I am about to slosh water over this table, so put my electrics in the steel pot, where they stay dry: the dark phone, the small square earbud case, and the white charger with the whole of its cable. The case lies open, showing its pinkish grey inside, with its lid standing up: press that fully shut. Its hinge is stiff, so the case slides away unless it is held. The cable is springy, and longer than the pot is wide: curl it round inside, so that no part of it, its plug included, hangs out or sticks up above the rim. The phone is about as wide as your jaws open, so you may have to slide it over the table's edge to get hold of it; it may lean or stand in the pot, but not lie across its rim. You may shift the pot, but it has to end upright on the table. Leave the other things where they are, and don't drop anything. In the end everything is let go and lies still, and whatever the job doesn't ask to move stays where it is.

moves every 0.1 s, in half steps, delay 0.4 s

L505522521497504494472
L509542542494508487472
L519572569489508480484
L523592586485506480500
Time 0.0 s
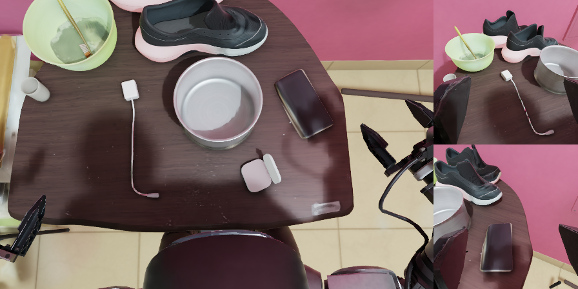C579 R568635289453529584588503548080e571639214 L434617258530528591595495470080e438635199

L532602595482500483500e521536539
L535606598482494487500e525536542
L541606596481488493500
L543604597480482497500
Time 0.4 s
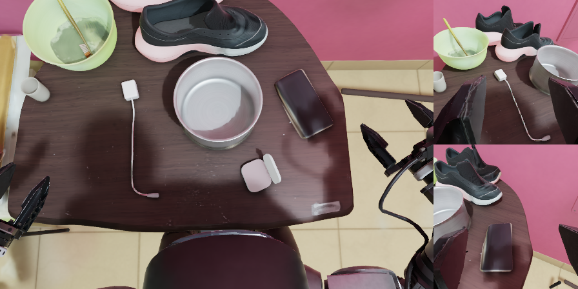C579 R568635289453529584588503548080e571639214 L436625266535528589593484468053e439638203

L544604593475476505500
L544604593473472508500
L546604589462466515500
L545602587455464520500
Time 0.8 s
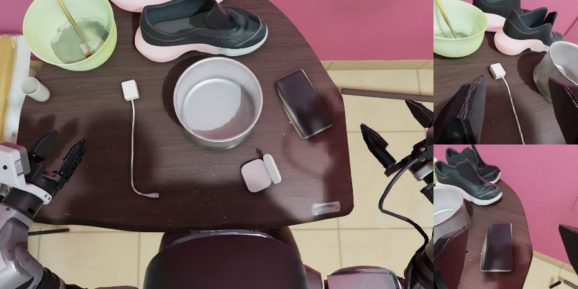C579 R568635289453529584588503548080e571639214 L442646285531536588593472478053e446646213

L543590572444466529500
L537584555433468531500
L526554534439476530500
L516542514448482525500
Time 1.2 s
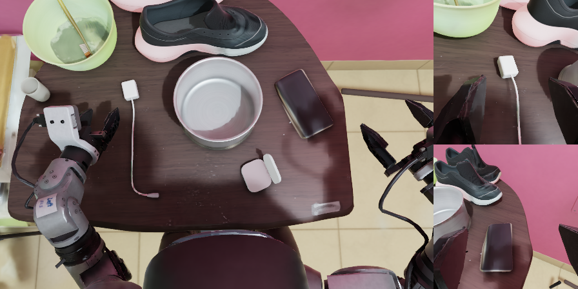C579 R568635289453529584588503548080e571639214 L449662300514552584596473500053e455650226

L505516507474492517500
L501502504491498509500
L503486508
L504480513506504503500
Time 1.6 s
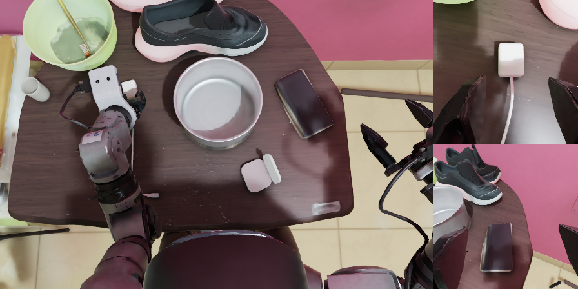C579 R568635289453529584588503548080e571639214 L455675309491579561597492524053e466647244

L504480513506504503500
L506480515506504503500
L506482513506502503500
L505488511
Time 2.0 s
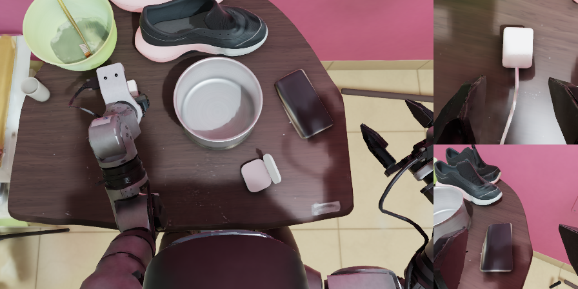C579 R568635289453529584588503548080e571639214 L455678308486585552596499528053e468645248

L503494505
L501496504
L502496502
hold
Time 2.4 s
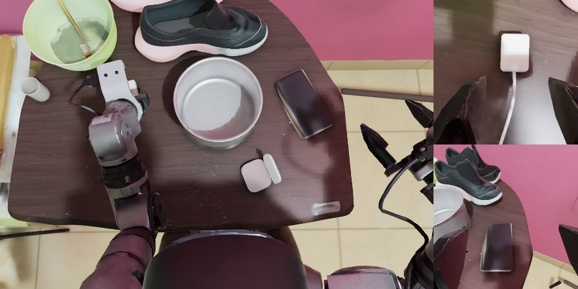C579 R568635289453529584588503548080e571639214 L455677309486584553596499527053e468645249

hold
hold
hold
L494514513500502500500
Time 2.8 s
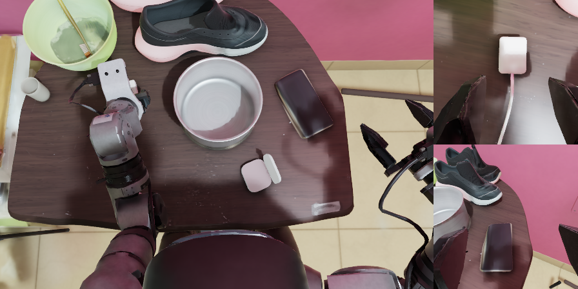C579 R568635289453529584588503548080e571639214 L456676310486583554596499527053e469644249

L488528529500504500500
L487540535
L491544533
L496540528
L495536525
L494524513
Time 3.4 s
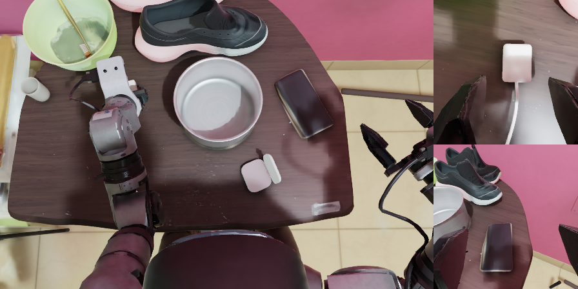C579 R568635289453529584588503548080e571639214 L454678312485583554597501526053e467644250

L495512505
L498502502
hold
hold
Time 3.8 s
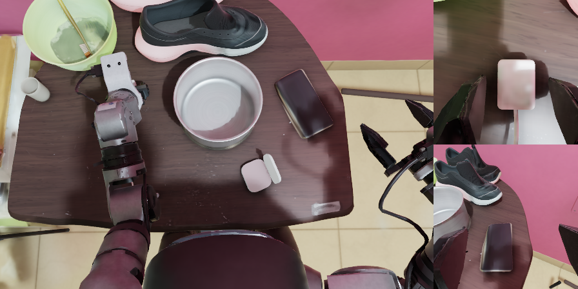C579 R568635289453529584588503548080e571639214 L453685317486583554597501525053e466642252

L498502500500500498460
L498502500500502498460
L498502500500500500461
L500502498500500500471
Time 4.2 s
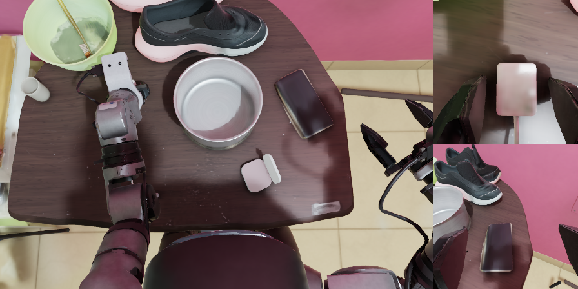C579 R568635289453529584588503548080e571639214 L453686318486583554597501525053e466641252

L502502498500500500471
L502500498500502500471
hold
hold
